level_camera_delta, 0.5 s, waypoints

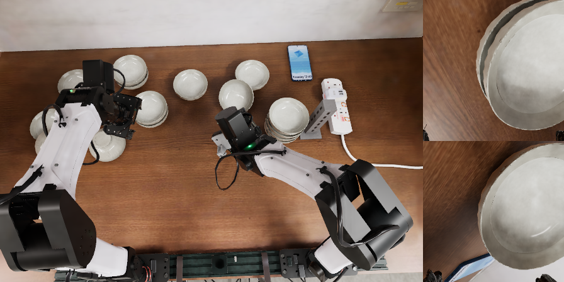R 90 708 345, 12 64 76, -61 -56 56, 46. L -228 659 320, 11 94 32, 27 -33 90, 65. Camera 793, -1 93 36, 100 1 0

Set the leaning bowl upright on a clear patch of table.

R509544553500497505501 L500500500500500500499
